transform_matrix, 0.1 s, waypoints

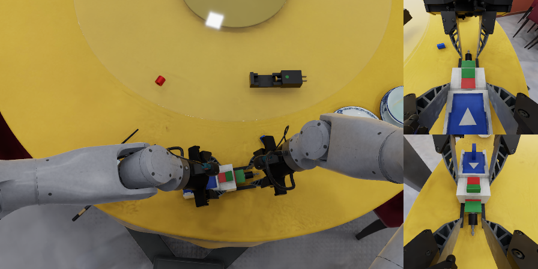R 331 -157 36, -13 51 -85, 97 24 -1, 35. L 314 -77 37, 15 -63 -76, -97 -23 0, 62. Camera 130 -48 940, 31 3 -95, 8 -100 0
right matrix: -0.198 0.972 -0.128 0.331 0.829 0.236 0.507 -0.157 0.523 -0.006 -0.852 0.036; gripper: 0.035
left matrix: 0.179 -0.973 0.147 0.314 -0.742 -0.232 -0.628 -0.077 0.646 0.003 -0.764 0.037; gripper: 0.062

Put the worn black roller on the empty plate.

right matrix: -0.202 0.972 -0.122 0.332 0.820 0.236 0.521 -0.156 0.536 0.005 -0.845 0.031; gripper: 0.034
left matrix: 0.184 -0.972 0.146 0.315 -0.744 -0.235 -0.626 -0.077 0.642 0.007 -0.766 0.036; gripper: 0.050
